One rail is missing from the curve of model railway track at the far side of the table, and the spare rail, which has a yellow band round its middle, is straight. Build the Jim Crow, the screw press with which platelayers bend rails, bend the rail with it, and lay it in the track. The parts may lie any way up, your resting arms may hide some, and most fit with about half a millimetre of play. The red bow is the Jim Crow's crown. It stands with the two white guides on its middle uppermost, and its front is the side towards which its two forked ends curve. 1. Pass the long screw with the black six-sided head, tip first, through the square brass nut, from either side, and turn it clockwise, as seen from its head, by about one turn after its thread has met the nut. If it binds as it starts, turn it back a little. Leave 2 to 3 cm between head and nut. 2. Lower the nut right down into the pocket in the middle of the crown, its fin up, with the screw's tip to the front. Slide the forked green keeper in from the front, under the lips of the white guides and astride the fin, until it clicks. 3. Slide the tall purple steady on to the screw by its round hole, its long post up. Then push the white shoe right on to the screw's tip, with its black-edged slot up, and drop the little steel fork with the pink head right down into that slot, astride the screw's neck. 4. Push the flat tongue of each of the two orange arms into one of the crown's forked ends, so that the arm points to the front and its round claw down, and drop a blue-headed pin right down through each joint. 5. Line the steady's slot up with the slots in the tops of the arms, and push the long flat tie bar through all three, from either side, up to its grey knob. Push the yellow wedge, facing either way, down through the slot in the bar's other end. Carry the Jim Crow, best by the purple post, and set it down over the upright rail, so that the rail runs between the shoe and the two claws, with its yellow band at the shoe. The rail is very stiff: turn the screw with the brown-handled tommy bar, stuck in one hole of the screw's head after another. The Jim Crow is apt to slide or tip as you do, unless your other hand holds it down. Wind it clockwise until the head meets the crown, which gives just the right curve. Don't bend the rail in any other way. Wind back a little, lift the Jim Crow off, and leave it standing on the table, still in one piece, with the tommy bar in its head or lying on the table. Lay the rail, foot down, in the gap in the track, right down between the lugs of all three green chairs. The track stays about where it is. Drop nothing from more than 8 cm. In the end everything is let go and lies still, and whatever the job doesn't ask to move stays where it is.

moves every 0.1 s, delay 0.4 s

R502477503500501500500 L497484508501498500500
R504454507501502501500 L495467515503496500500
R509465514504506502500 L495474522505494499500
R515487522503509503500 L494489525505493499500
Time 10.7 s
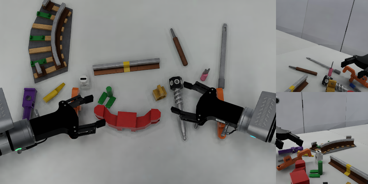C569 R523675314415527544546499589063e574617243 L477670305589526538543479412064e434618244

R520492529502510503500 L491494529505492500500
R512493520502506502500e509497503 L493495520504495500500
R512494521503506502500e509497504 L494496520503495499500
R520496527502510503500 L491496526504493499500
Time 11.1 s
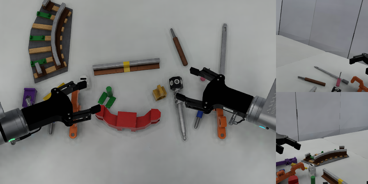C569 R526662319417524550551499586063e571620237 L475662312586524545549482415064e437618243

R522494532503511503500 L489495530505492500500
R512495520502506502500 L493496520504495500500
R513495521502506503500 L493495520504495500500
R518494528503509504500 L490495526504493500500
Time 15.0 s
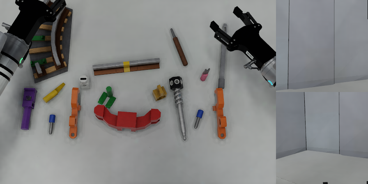C569 R549655356444507583583500556063e580608258 L452642370539499592592500461064e418597268

L499504497490495502500e493476509
L502506492489496503500e493476508
L504506489490498503500e494478506
L504507488490499503500e495481505
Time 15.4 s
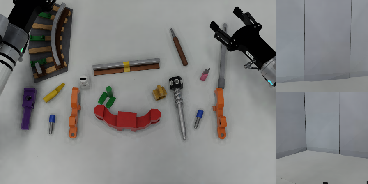C569 R549655356444507583583500556063e580608258 L448641373527508596596499473064e414587272

L505506487491500503500e496483504
L506504488493500502500e497486503
L504503491495500501500e498491502
L502502494497500501500e499495501
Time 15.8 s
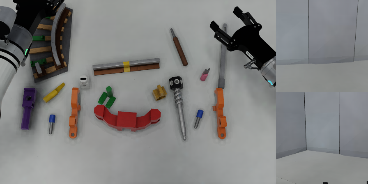C569 R549655356444507583583500556063e580608258 L450644369522524595598499478064e412578275

L500500498e499498500
hold
hold
hold
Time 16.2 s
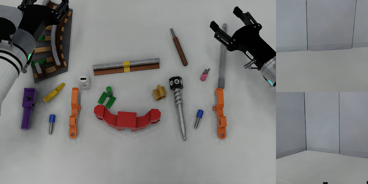C569 R549655356444507583583500556063e580608258 L452646365521533592598499478064e411573276

hold
R502500501e501499501
R506500504500502500500e502498502
R513499507501505499500e504495505
R518498510501507499500e506492507
R523497513500509500500e509489509
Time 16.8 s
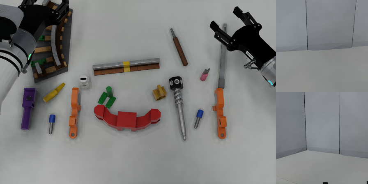C569 R549655356444507583583501556063e580608258 L452646364521534592598500478064e410573276

R526497515500511499500e511484513
R528498515499512498500e513480515
R529495515499512499500e512481514
R527495514498512499500e511481512
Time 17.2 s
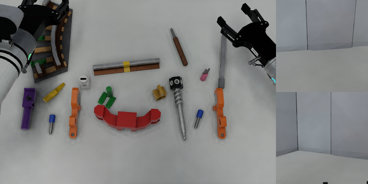C569 R554655359450507586586499550063e581607259 L452646364521534592598500478064e410573276

R521497511496512499500e512478513
R517495510496511499500e512476513
R511494507495509499500e511476512
R503494504494507499500e510475511
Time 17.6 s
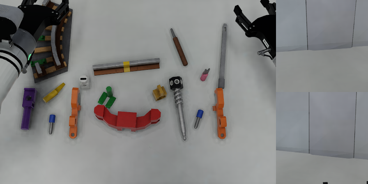C569 R566654365467509594594498533063e586599264 L452646364521534592598500478064e410573276

R496493502493505500500e509474510
R490492500493504500500e508475508
R485491498493502500500e507477507
R481491495493500501500e506478506
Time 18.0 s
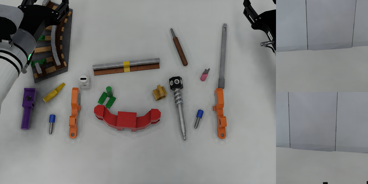C569 R571654368482517597598497519063e590590269 L452646364521534592598500478064e410573276

R480490494494498501500e506480504
R479490493495497500500e504483503
R482491494496498500500e503486502
R486493495497498501500e502490502
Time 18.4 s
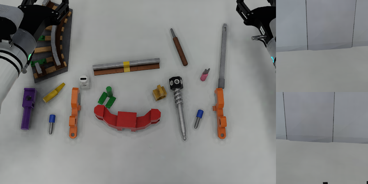C569 R567652367486526596599498515063e593582273 L452646364521534592598500478064e410573276

R492496497e501494501
R498498499e500498500
hold
hold
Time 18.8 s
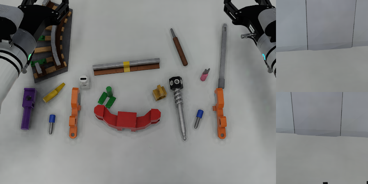C569 R558648364483533593598500518063e595574274 L452646364521534592598500478064e410573276

hold
hold
R493503497496495496464
R486507493492489492464
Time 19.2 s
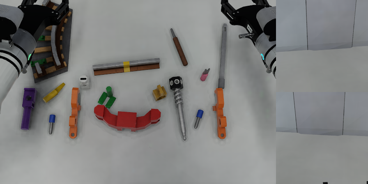C569 R556647363481534592598500520063e595572274 L452646364521534592598500478064e410573276

R483507492491486491475
R484507492491486491493
R482507491492486490500
R482507491493486490500
R480508491494485491500
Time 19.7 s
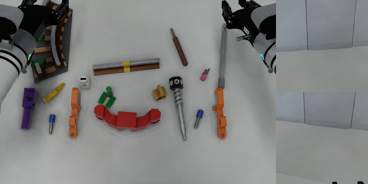C569 R552649361475543587596496529031e595568276 L452646364521534592598500478064e410573276

R481509491494485490500
R482509490495485490500
R480508491496484490500
R481510490497484490500
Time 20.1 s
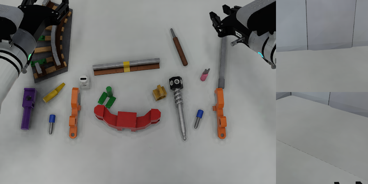C569 R544653357465556575586488549027e593560278 L452646364521534592598500478064e410573276

R479510490498484490500
R478512488498484490500
R477512488499484490500
R478513487500484489500
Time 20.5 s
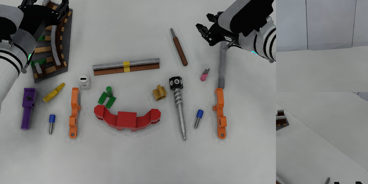C569 R536657353459567562571480568027e590556279 L452646364521534592598500478064e410573276

R477513487501484489500
R475512488502484489500
R474512487503485489500
R472511487504485489500
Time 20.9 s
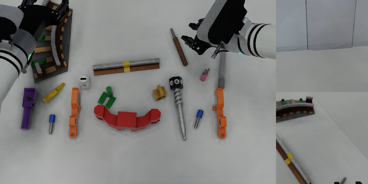C569 R528661348456574551550473582027e586557281 L452646364521534592598500478064e410573276

R468510487505485489500
R469510487505487490500
R472509487505489491500
R477507489504491493500
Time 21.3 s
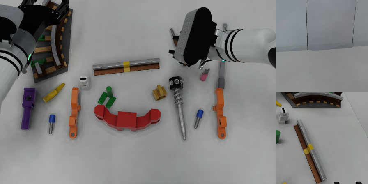C569 R520667343459580545526463589027e572555285 L452646364521534592598500478064e410573276

R486505492502495496500
R491504495502497496500
R492505495502497495500
R489505494502496496500
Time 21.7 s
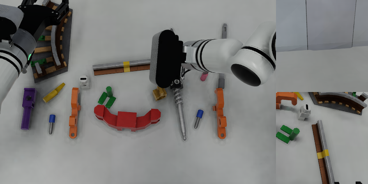C569 R510670339463582544505454589027e551552286 L452646364521534592598500478064e410573276

R492505495502496496500
R494504495502497497500
R493503496502498497500
R494504496501498497500
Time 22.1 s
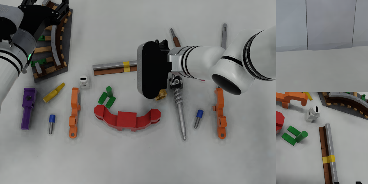C569 R506671337466582545499452588027e541552284 L452646364521534592598500478064e410573276

R494503496501497497500
R498502499
hold
hold
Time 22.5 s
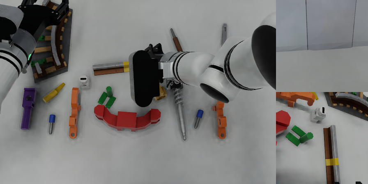C569 R503673335468583546493449586027e533553281 L452646364521534592598500478064e410573276

hold
R492511506
R483522511
R486521505
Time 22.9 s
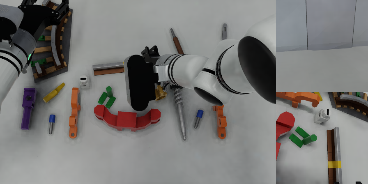C569 R502674335469583546490449585027e531555280 L452646364521534592598500478064e410573276

R490523502
R489522506
R489520505
R494519503
R496516504
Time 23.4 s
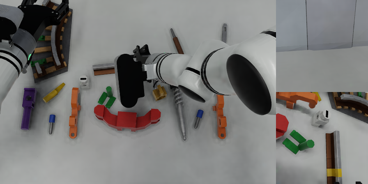C569 R497679339469583547490448585027e531562280 L452646364521534592598500478064e410573276

R498514502
R499511502
R500508501
R500508501
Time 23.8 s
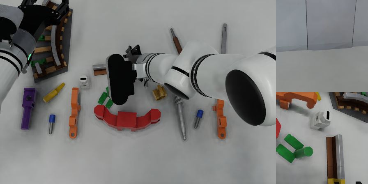C569 R492686342468583547490448585027e533571279 L452646364521534592598500478064e410573276

R499508501
R500508501
R500508501
R500506501
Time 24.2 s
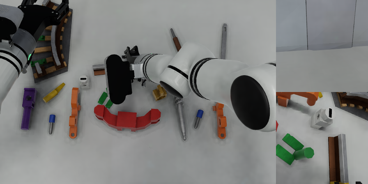C569 R491689344469583547490448585027e536578279 L452646364521534592598500478064e410573276

R501505499500500500473
R501502498500500500473
R501501499500500500485
R501501499500500500488
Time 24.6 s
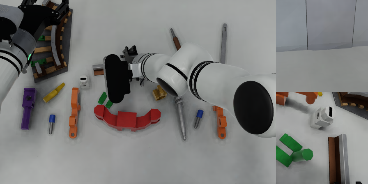C569 R490691345468583547490448585027e538582278 L452646364521534592598500478064e410573276

R501501499500500500488
R501501499500500500488
hold
hold
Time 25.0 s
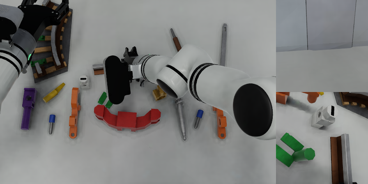C569 R490692345468583547490448585013e538583278 L452646364521534592598500478064e410573276

hold
hold
R500486499
R500471499
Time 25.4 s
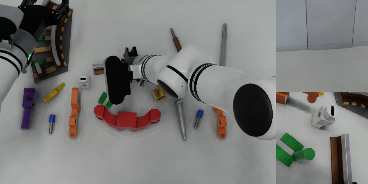C569 R490692345468582547490448585013e538582278 L452646364521534592598500478064e410573276

R497473506
R494482512503499501490
R498495504
R498498503
R498497504
R498497503
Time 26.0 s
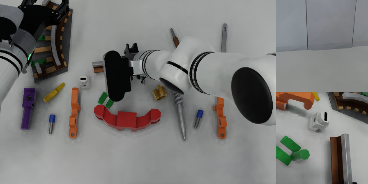C569 R491686344469583546490449585013e535573280 L452646364521534592598500478064e410573276

R498498502
R499499502
hold
hold
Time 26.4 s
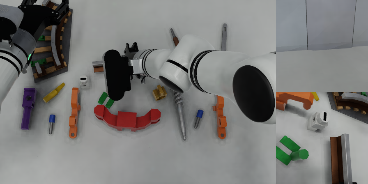C569 R491686344469583546490449585013e535573280 L452646364521534592598500478064e410573276

hold
hold
R502480499500507506490
R504460498500513511490
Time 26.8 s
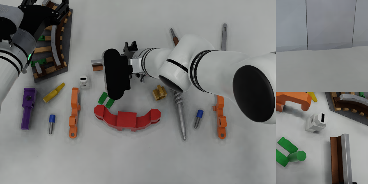C569 R491685344469583546490448585013e535571280 L452646364521534592598500478064e410573276

R510453498500514511490
R517457496500514512490
R528475490499514509490
R530487489498513508490
R526494489498511507490
R528497489497512506490
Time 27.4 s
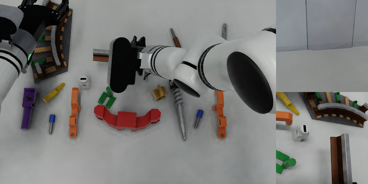C569 R495673341466579550512451586013e531558280 L452646364521534592598500478064e410573276

R531499486496513506490
R528499488496511505490
R529499488496512505490
R532498487496514505490
